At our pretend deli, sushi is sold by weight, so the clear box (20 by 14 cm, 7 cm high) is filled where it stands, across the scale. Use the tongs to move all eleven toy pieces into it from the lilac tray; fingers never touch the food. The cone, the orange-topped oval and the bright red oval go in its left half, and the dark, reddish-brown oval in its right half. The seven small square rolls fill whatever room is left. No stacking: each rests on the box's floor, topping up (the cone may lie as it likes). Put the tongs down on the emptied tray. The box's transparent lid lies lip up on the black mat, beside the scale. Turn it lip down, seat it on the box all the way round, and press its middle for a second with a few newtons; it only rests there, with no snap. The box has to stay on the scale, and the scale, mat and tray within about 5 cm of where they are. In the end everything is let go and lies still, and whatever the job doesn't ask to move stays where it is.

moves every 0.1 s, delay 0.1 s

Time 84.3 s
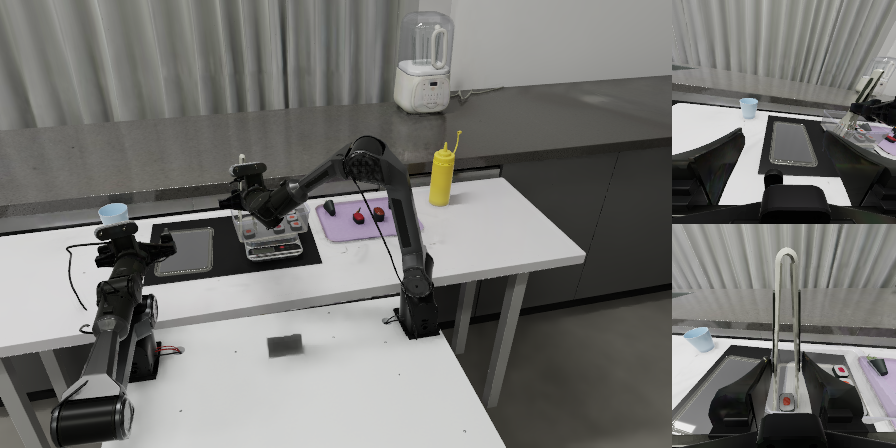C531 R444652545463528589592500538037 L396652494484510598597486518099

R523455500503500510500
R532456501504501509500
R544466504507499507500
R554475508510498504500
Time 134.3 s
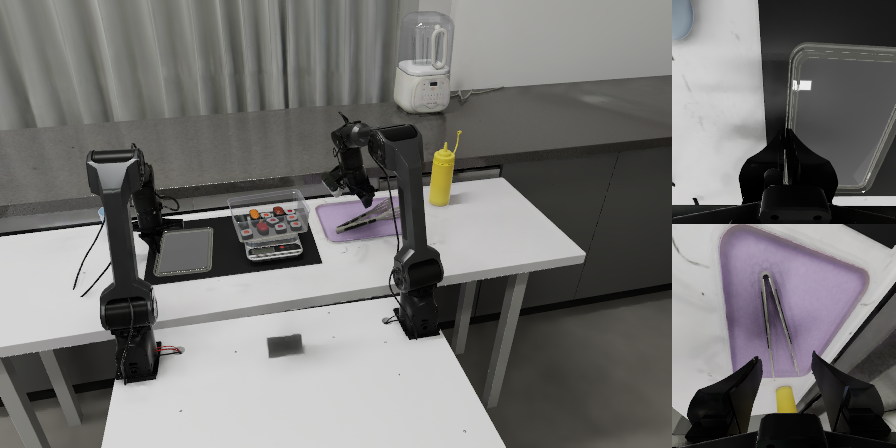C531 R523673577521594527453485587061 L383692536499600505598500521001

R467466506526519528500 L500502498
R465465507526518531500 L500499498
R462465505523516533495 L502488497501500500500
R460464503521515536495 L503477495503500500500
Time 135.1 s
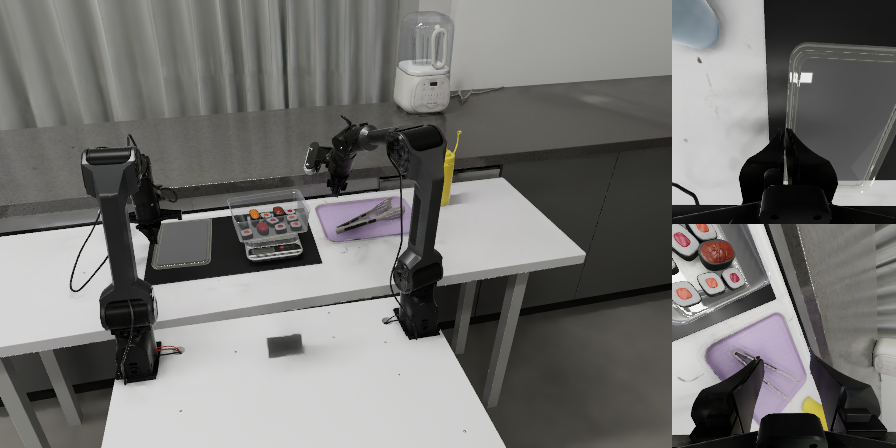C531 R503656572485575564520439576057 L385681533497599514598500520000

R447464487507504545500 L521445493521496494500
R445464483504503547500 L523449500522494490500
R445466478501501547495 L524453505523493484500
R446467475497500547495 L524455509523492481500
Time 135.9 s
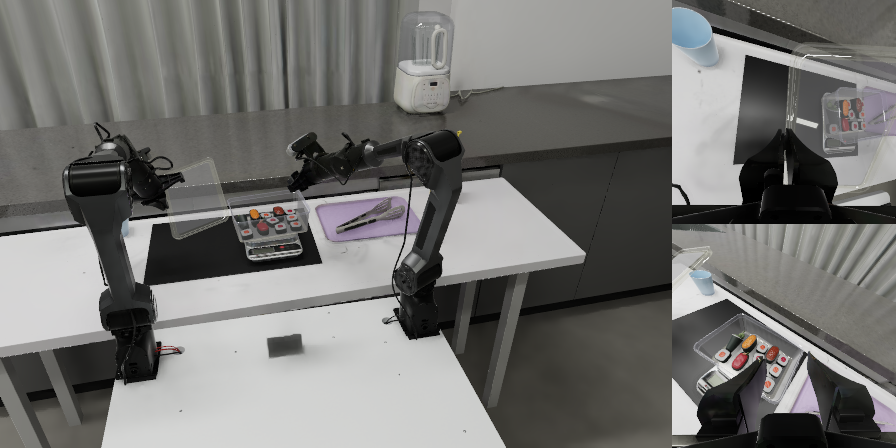C531 R478647557445551566565477572050 L398654530514585550592469526000

R454468465487489539500 L508465511517494488500
R451470454482486541500 L507467511516494489500
R451471449479485541500 L505470511514494490500
R455472447476484539500 L502479511509495493500
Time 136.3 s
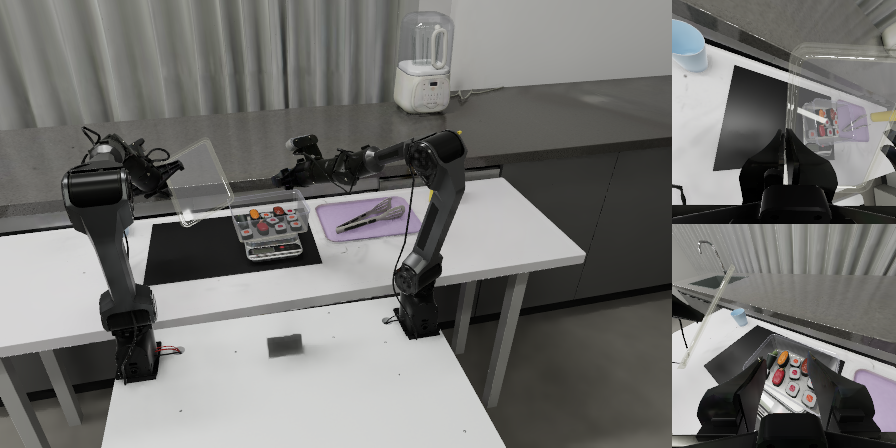C531 R468643548428539558565509575050 L401646531521576562586456525000

R459473446474483537500 L500485510507496495500
R464473449474483533495 L499488510505497497500
R468475451475484530495 L498489510505497497500
R474478462480486524500 L498489510505497497500
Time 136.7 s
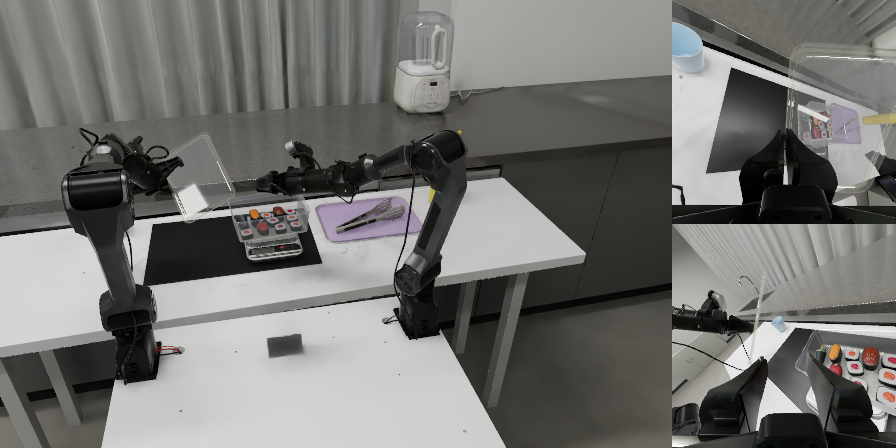C531 R456639530411526537545552573047 L402643531522572565585452524000

R480480472485489520500 L498489510505497497500
R485482484491493515500 L499490509505498498500
R489483490495495512500 L499492506503499499500
R491483494497496511500 L499496504
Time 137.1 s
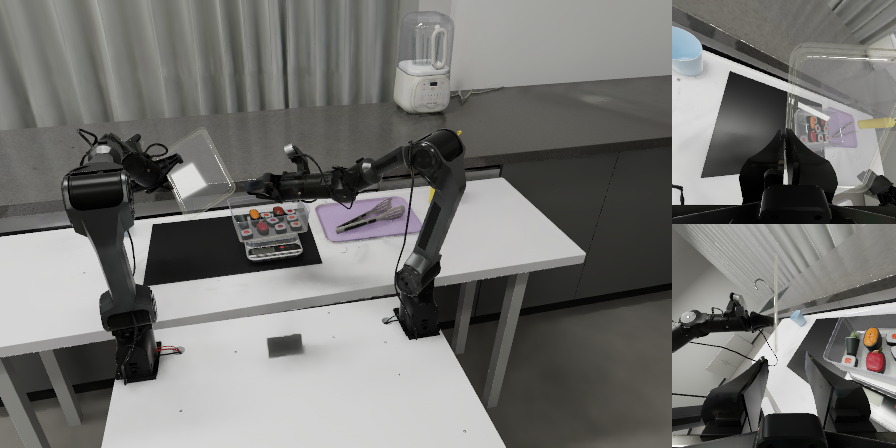C531 R452638522406520527534566567045 L402642533522570568583450525000

R491483496497497510500 L500499502
R491483496498497510500
R491483496498497510500
R492483497499497509500
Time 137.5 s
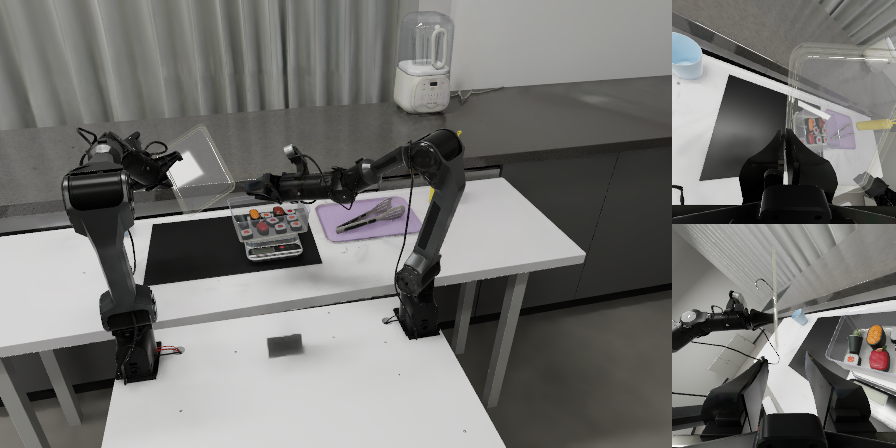C531 R451638522405519526532568566045 L402640533522569569583450524000

R494484497500498508500
R496487498500498506500
R498491498500499504500
R499496499
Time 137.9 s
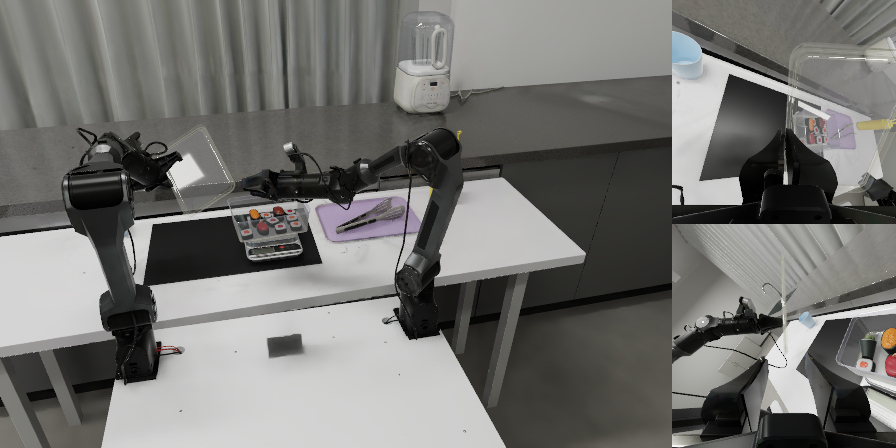C531 R450635521404513524526571566045 L402641534522569569583450524000

hold
hold
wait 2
R494503502
R488505504500499501500
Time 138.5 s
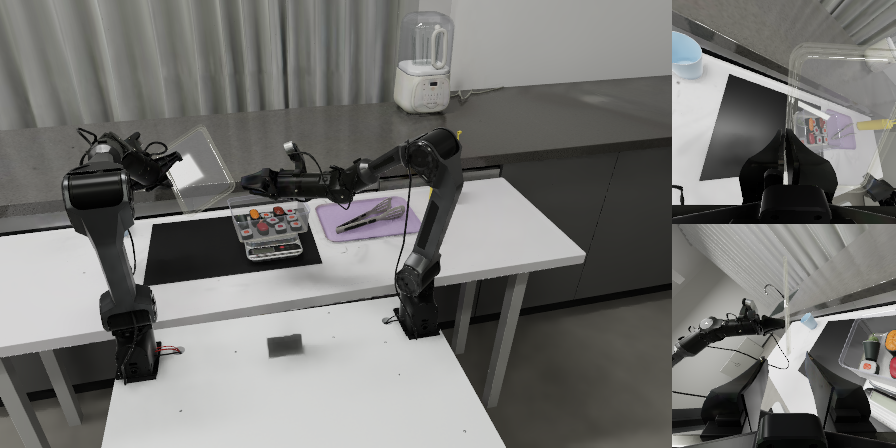C531 R449634521404512524525571566045 L402641534522569569583450524000

R480505506
R475504507500499502500
R476501506
R481499505
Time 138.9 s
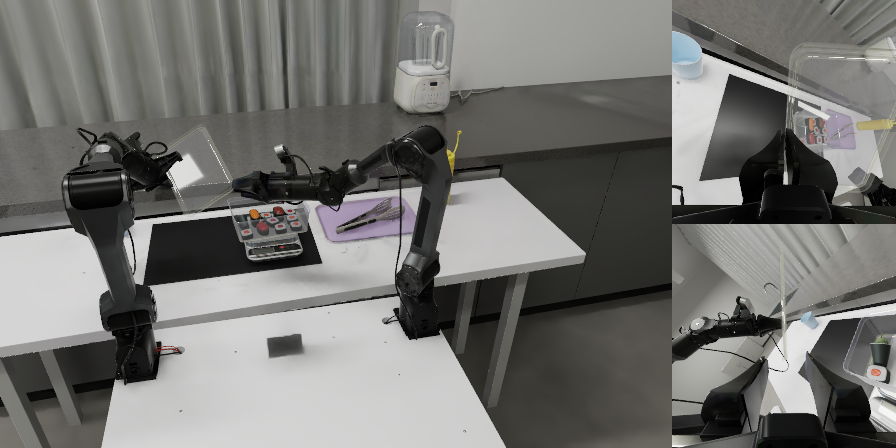C531 R443637523403512523524572565045 L402641534522569569583449524000

R489496502
R496495500
R499496499501500501460
R501496499501500501460
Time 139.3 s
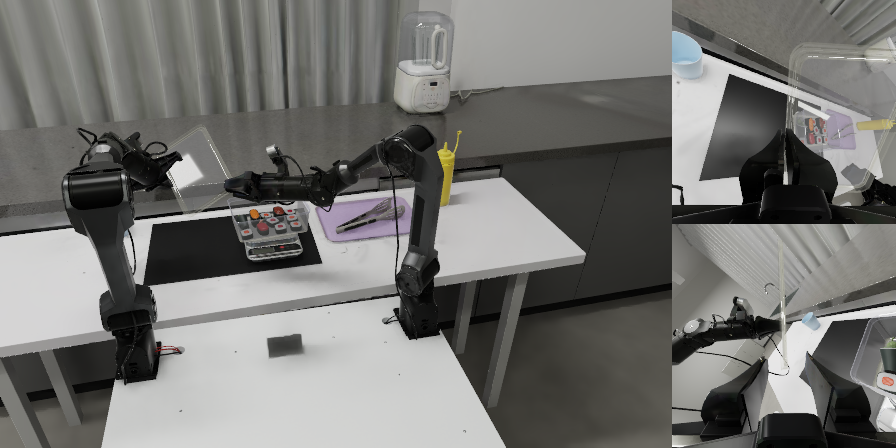C531 R439637524403511523524572565038 L402641534522569569583449524000

R501496499501500501470
R501496499501500501490
R501496499501500501494
R501497499501500501494
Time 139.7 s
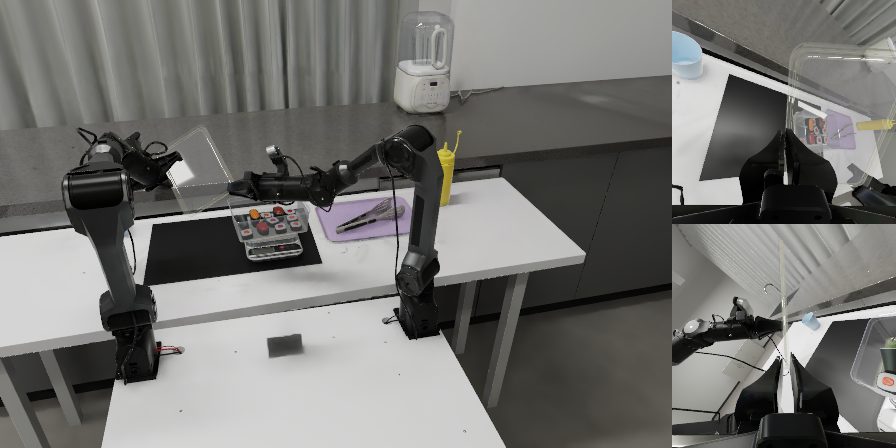C531 R439637524403511523524572565007 L402641534522569569583449524000

R501497499501500500494
R501497499
R501497500
R501498499
R501498500
R500498500
hold
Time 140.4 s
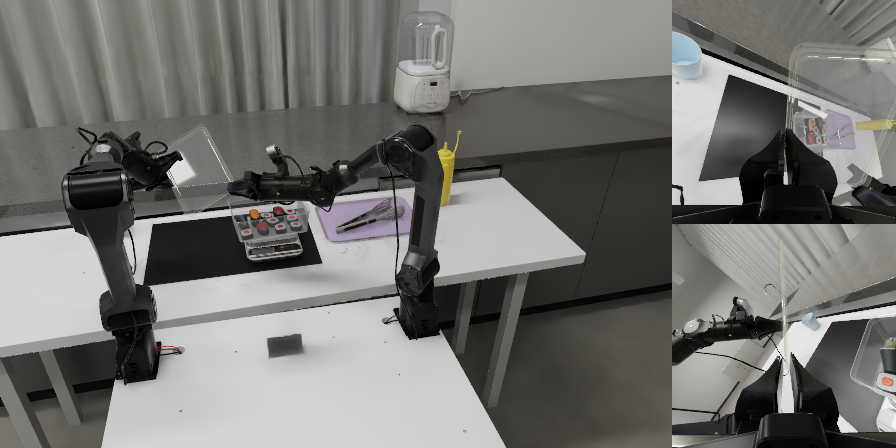C531 R439637524403511523524572565007 L402640534522569569583449524000

hold
L500500500500500500516
L500500500500500500516
L500500500500500500511
hold
R499502500 L498496495
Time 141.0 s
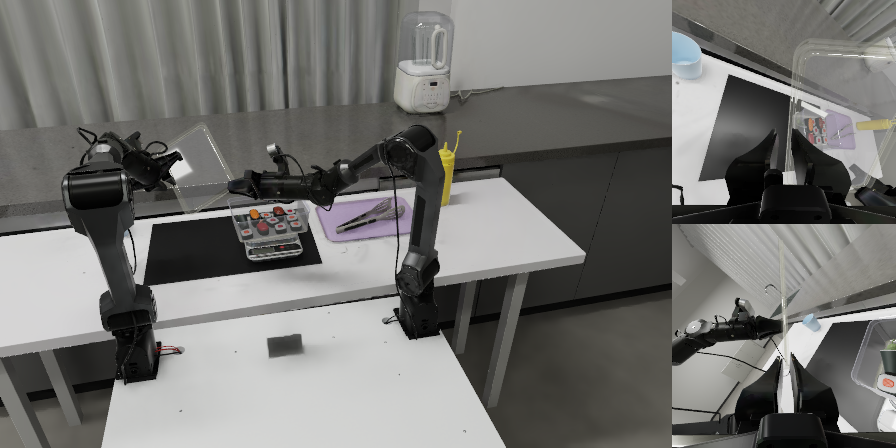C531 R439636524403510523524572566007 L402640534522569569583449524016

L497491490
R500502500 L495481479
L496472470
R501502501503500499494 L502474471501503502500
R503501502507501498494 L508481475501505504500
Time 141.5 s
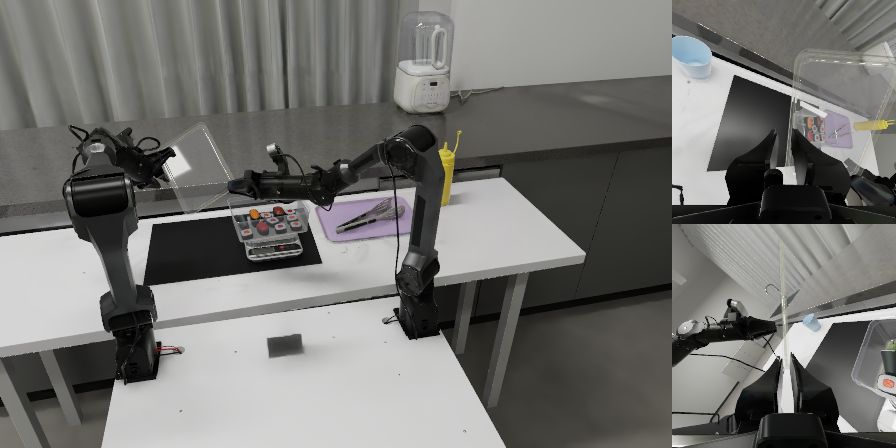C531 R439636524403510523524571566007 L400636529521569570582449525016

R507501505516503495494 L515492482501506506500
R512501508524504493494 L518497486501507507500
R517501512532506490494 L521501489501507507500
R521502516537508488494 L521504490501507507500
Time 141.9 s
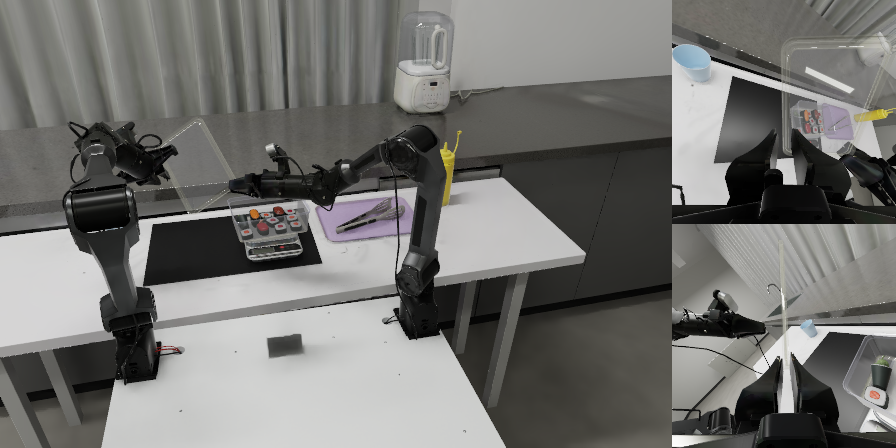C531 R440635524404510525526555579007 L404631523521568570587454518016

R523502518539509488494 L519504492502506507500
R523503519540510487494 L518503493503505507500
R523502518540510487494 L517503494503505507500
R523500517541509488494 L517502494503505508500
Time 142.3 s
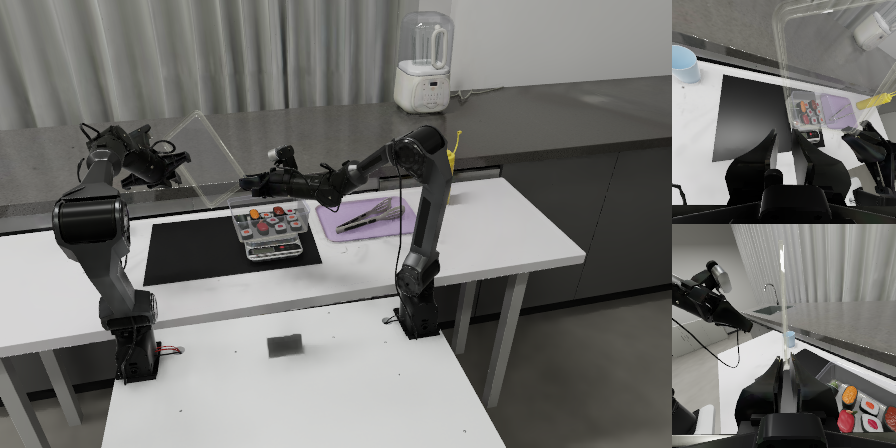C531 R446635529407508535536511593007 L411632520522569569591460510016

R523499517541508489494 L517502494503505508500
R523499517541508489494 L516502494504505508500
R523500517540508488494 L515502495504504508500
R524501517539508488494 L515502496504504509500
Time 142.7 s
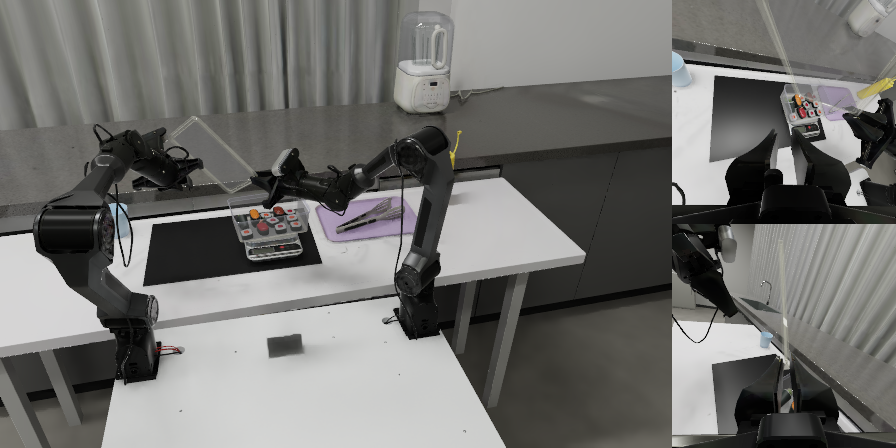C531 R452635534409503542539468586007 L417633517523569568594466504016

R526504519537509486494 L515501497504504509500
R528507521535509485494 L515500497505505509500
R531513523535509481494 L514500497506505509500
R533516524534509478494 L515499498506505509500
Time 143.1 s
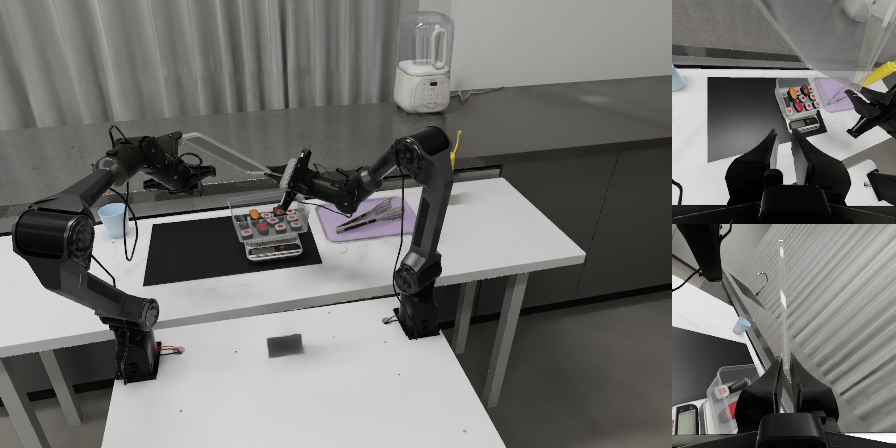C531 R461633541413495549536425556007 L425634514522570568596473496016

R536520523534509476494 L514499499506505510500
R538523523534509474494 L514498499507505510500
R537524520532509475494 L514498499507506510500
R535526518529508475494 L515499499507506510500
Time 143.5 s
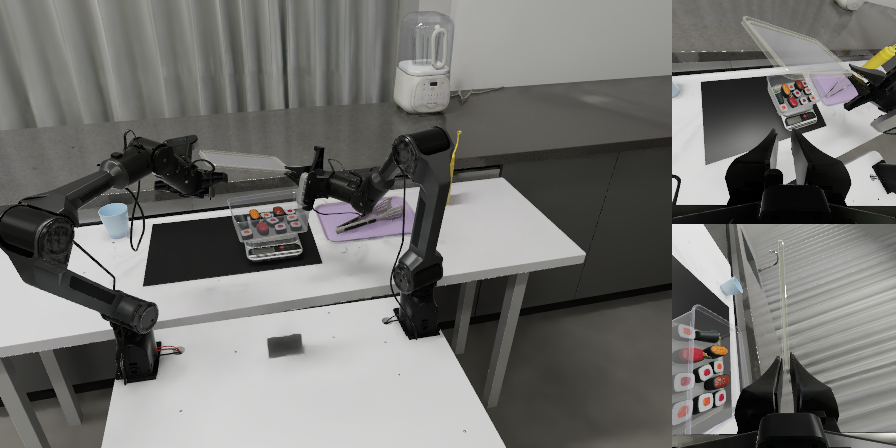C531 R473636549416495554517403516007 L431635511522570568597480489016

R527528514519506480494 L515499499507506511500
R520530511511504484494 L514500499506506511500
R510532508501502490494 L512502500505505512500
R505533506495501494494 L512503501505505512500
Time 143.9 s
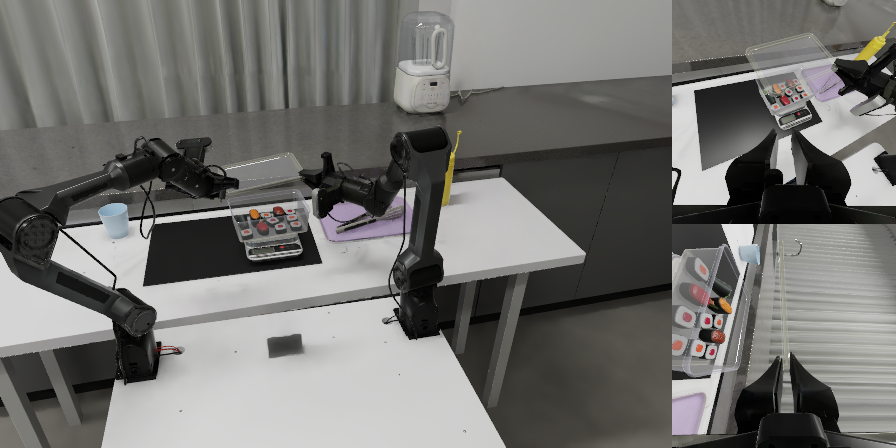C531 R481642553418498557495401491007 L438635508523568569597487481016

R502532504492501497494 L509501503506504511500
R502529504491501498494 L505499505506503510500
R503524502492502499494 L500497507506501508500
R503520502493502499494 L497497508505500507500
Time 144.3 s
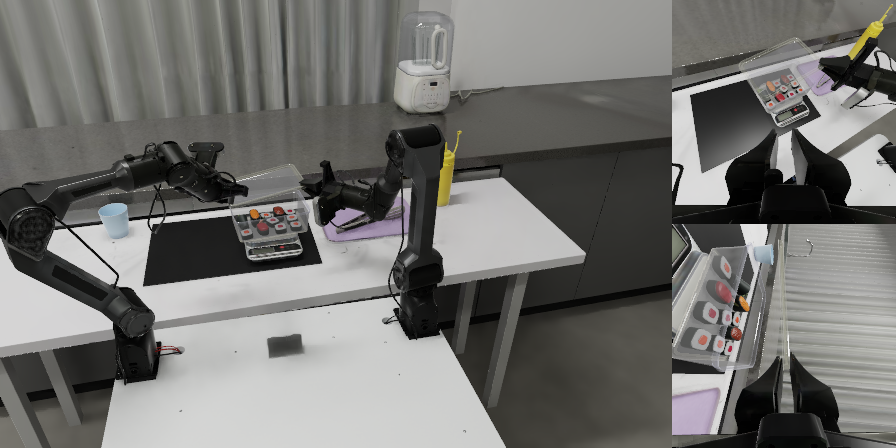C531 R481649554418505557490401494007 L442636506523569569597492476016

R503517501494501500494 L496496509505500506500
R503515501495502500494 L495496509505500506500
R503512501495502500494 L495496509505500506500
R503509500496501501494 L495496509505500506500
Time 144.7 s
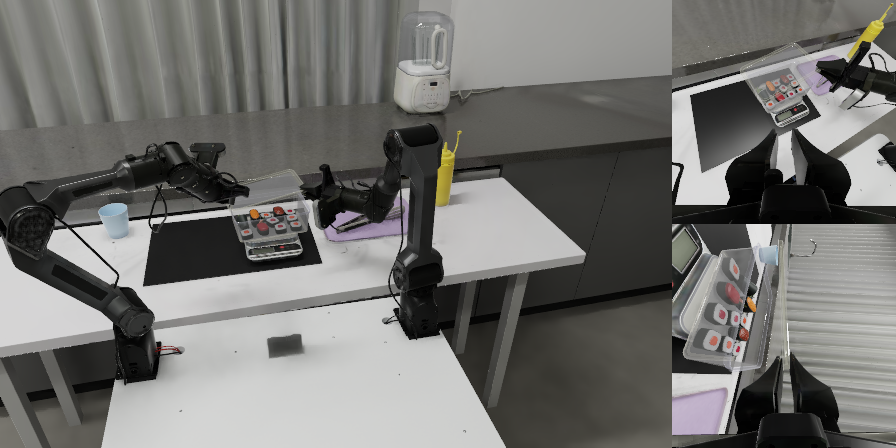C531 R481652555418507557489401497007 L443636506523569569597492476016

R503508500496501501494 L496496508504500506500
R503508500496502501494 L496497505503500504500
R503507500496502501494 L497498503502500502500
R503506500497501501494 L498500501
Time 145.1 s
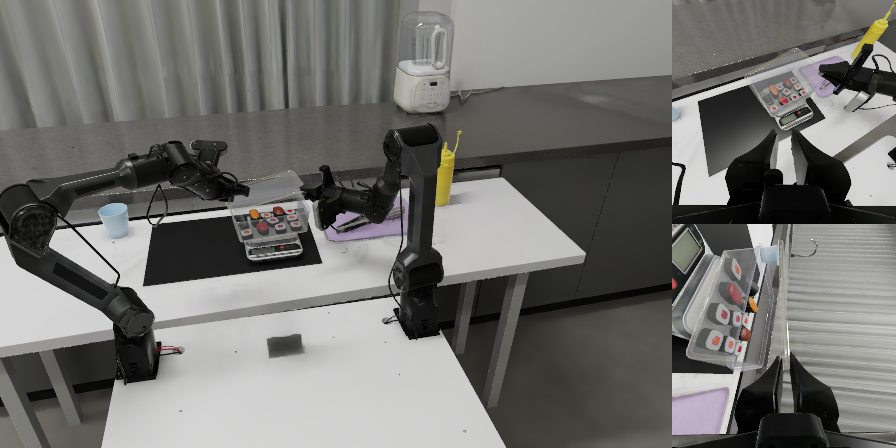C531 R481653555418508557488401498007 L442635508519568571597498476016

R502504500
hold
hold
R500497500
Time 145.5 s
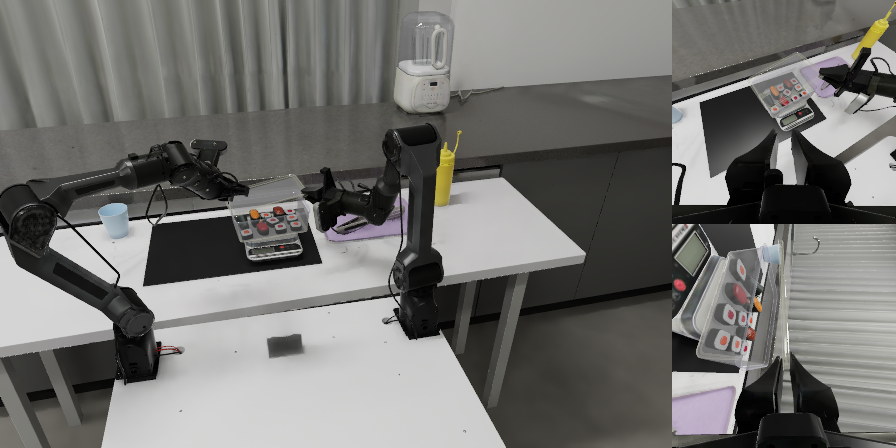C531 R482655554419510557488401500007 L442635509519567571597498475016

R500497500
R500497500
R500497500
R499497500
R499497499
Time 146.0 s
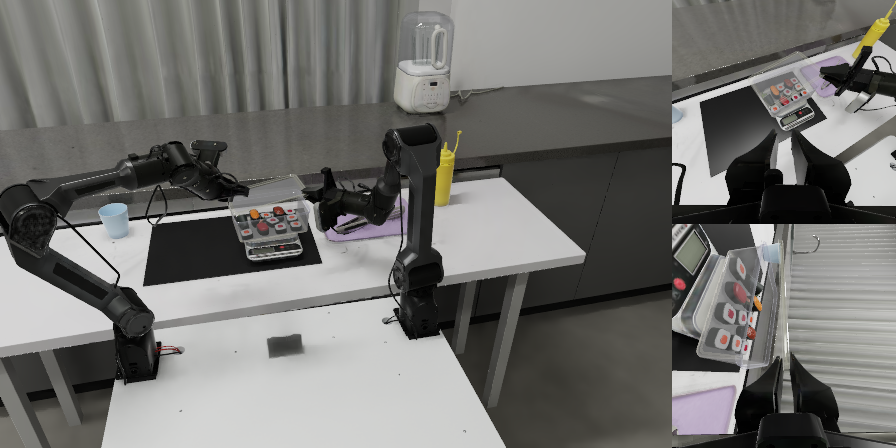C531 R482655555419510558488401501007 L442636508519568571597499475016

R499497499
R499496499
R499497499
R499497499
R499497499
R499497499
R499497499
R499496499
R499497499
R499497499
R499499500500500501494
R500502501499500501494
R500505502
R501507502498501500494
R500505502
R500503502499500501494
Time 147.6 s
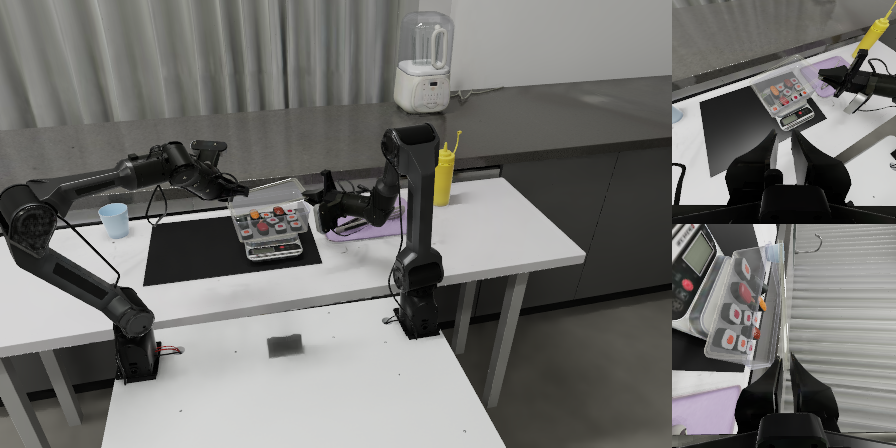C531 R482657555419512557488401503007 L442636508519568571597499475016

R501501501
R502499500
R502499499
R503498497500501501494
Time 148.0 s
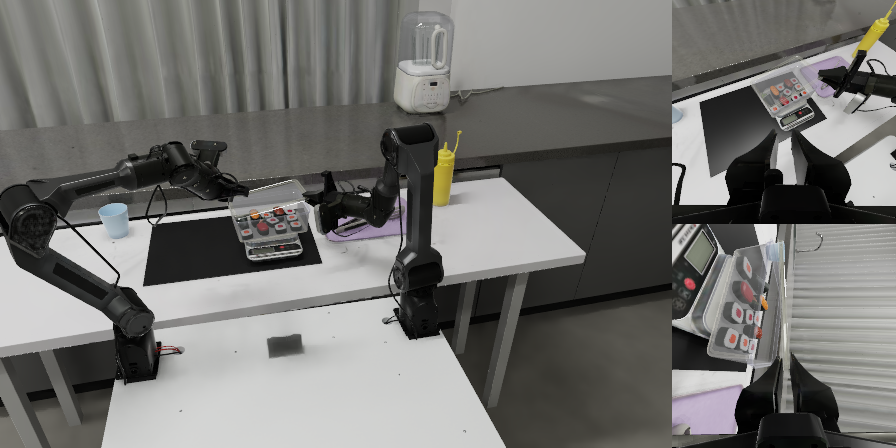C531 R483658556419512558488401504007 L442636508519568571597499475016

R503498496
R504498495
R503498497
R502498498
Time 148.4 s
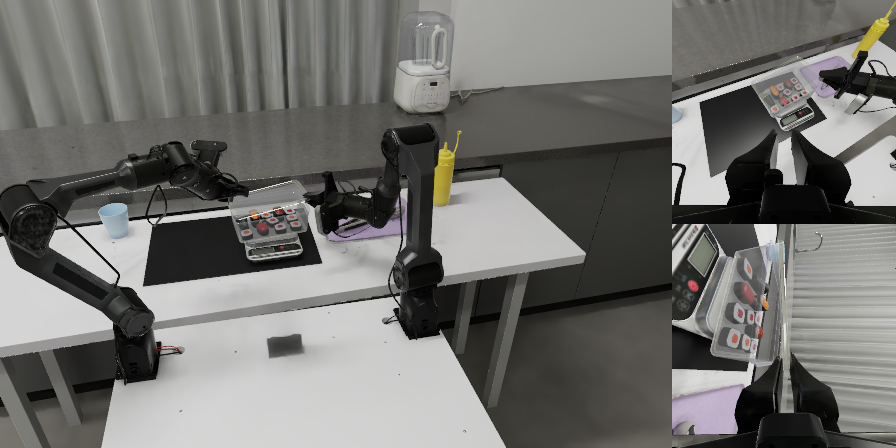C531 R483658555419513558488401505007 L442636508519568571597499475016

R502498499501501500514
R502498499501501500511
R501497499501500500507
R501497500
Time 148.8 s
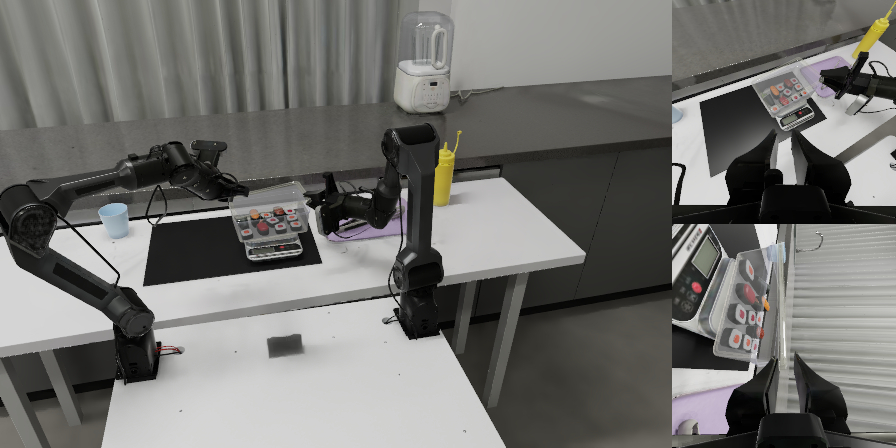C531 R483659554420513558488401505017 L442636508519568571597499475016

R501497501
hold
R501500499500500500500 L502502507499501501490
R502502498 L504504513498502501490
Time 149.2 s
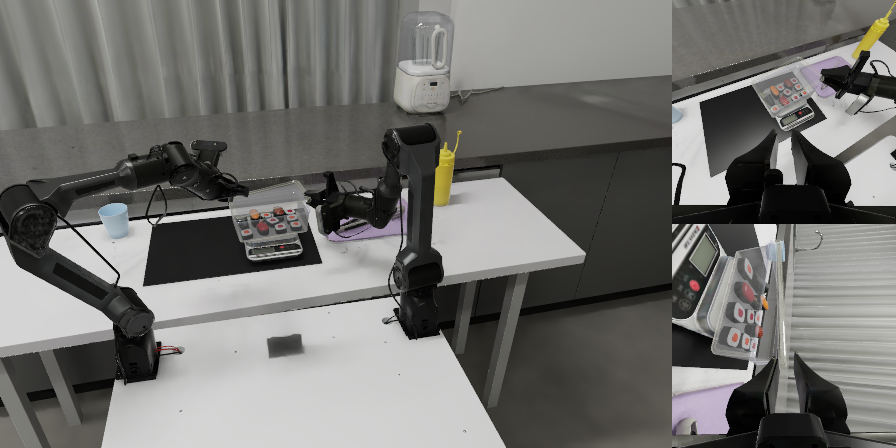C531 R484658554420512558488401505017 L442636508519568571597499475016

R505504495498501499500 L510509529495504502500
R508505493 L517513542492505503500
R511505492498502499500 L521516551491506503505
R512505491497503499500 L522517555490507502505
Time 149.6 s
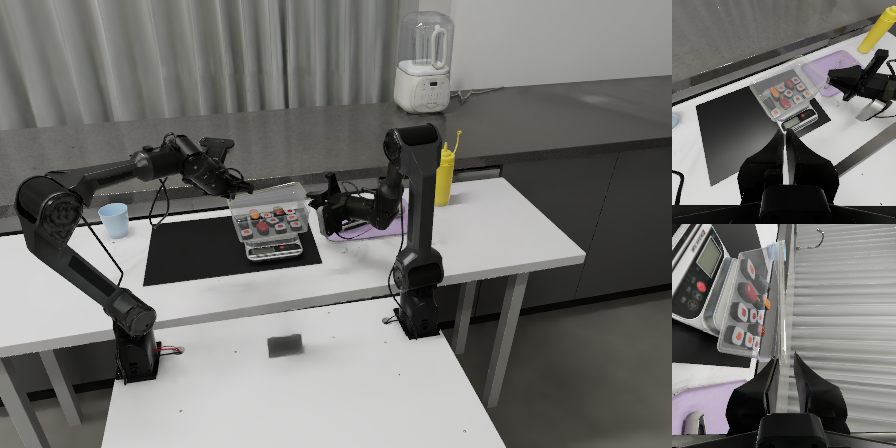C531 R486659553421514559488401506017 L443639518518573566596501473002

R513503489498503499500 L522516556490507501500
R515502488498504499500 L523514556491507501500
R515502491498504499500 L523513555491507501500
R513503493498503499500 L522512552490507501500
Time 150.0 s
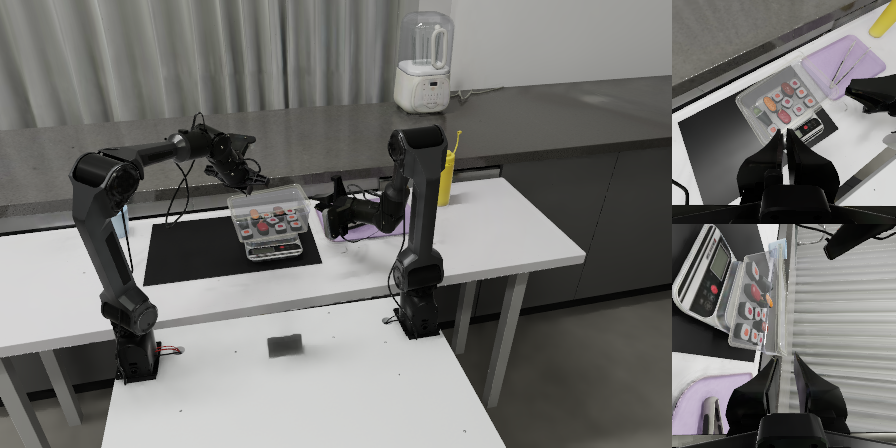C531 R490658549423514562487401507017 L449647538518581556594502466003

R508504497 L520513547490506500500
R504506498 L519512541491505499500
R501507499 L516514529493504498500
R500507499 L513515518496502497500
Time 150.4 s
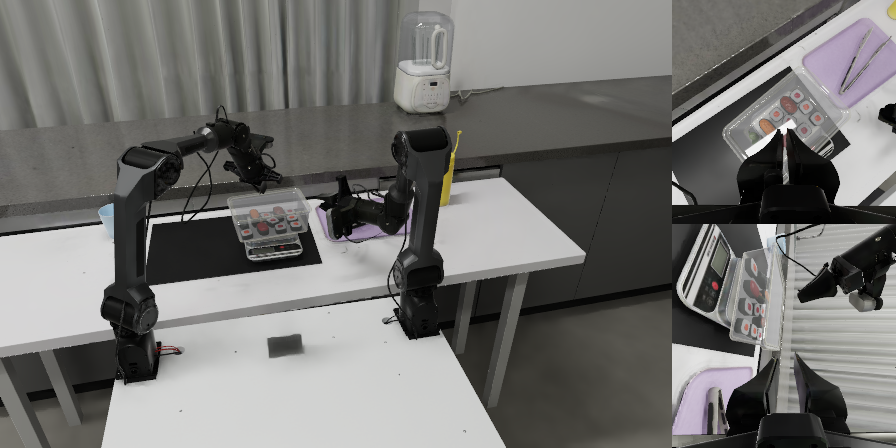C531 R493657548424514564488401507017 L454656555517587546592503460003

R499507499 L510509507498501496500
R499507498 L509501503500500495500
R500507499 L508490501502500494500
R500506499 L507483499503500494500
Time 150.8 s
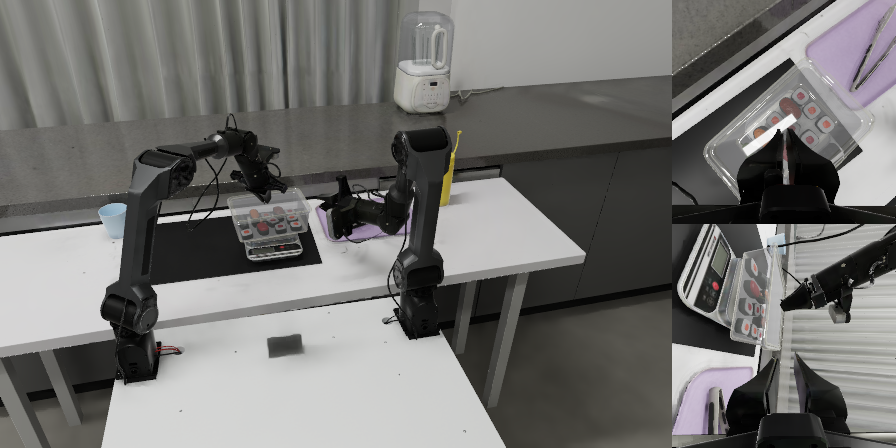C531 R493658548424514564488401508017 L456665559516590541591503459003

R500506499 L506482498502500494500
R501505500 L506483497502500494500
R501505501 L506483496501500495500
R501504501 L505483496501499495500
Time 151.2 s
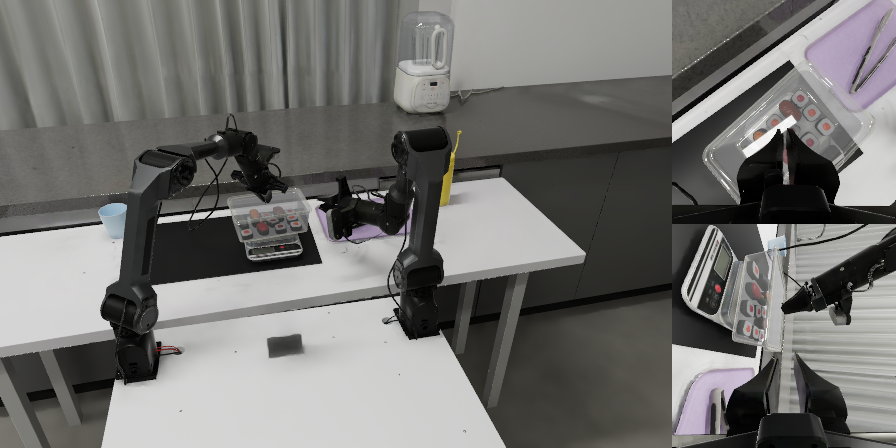C531 R493658548424515563488401508017 L456665560517589542591502458003

R501504501 L504484496501499495500
R501503501 L503486497501500497500
R501502501 L502490498
L500496499
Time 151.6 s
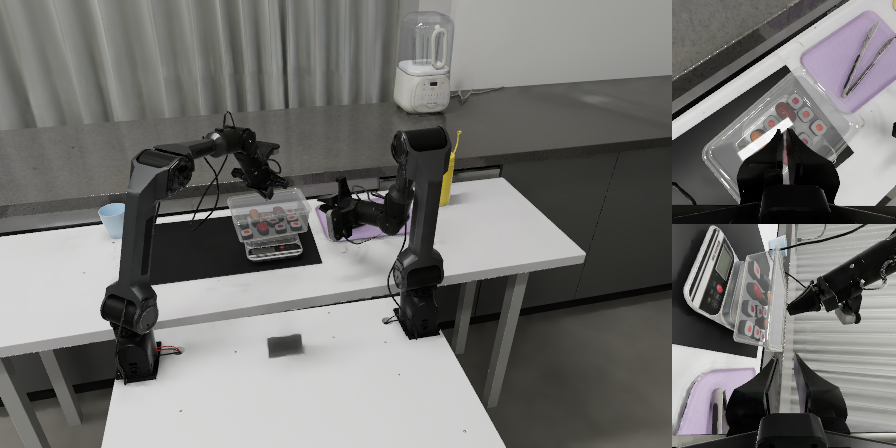C531 R493659548424515563488401509017 L457662559520588543591499459003

R501502501
hold
hold
hold
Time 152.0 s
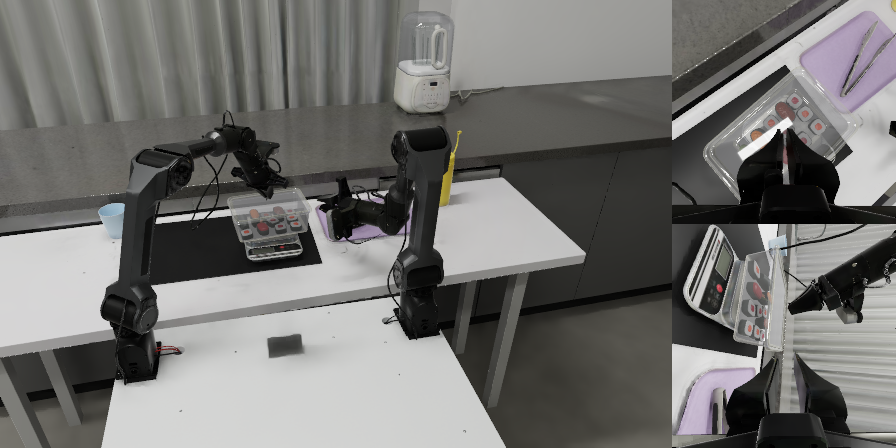C531 R493659548424515563488401509017 L457662559520588542591499459003

hold
R500502500
hold
R500502500
R500502500
R500502500
R500502500
R500502500
R500502500
R501502500
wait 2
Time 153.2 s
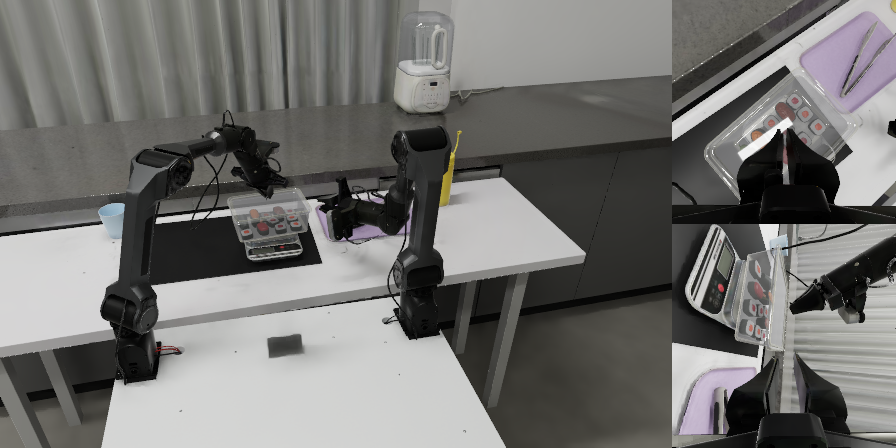C531 R493659548424516563487401509017 L457661559520588543591499459003

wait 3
L500506499
L500511499
L500514499
L500515501
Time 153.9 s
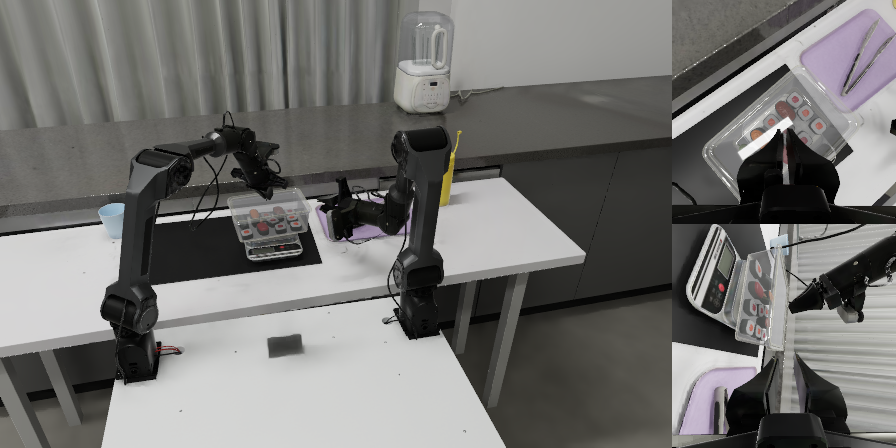C531 R493659548424516563487401509017 L457663558520589542591499459003

L501514501
L501513502
L501510501
L501508501
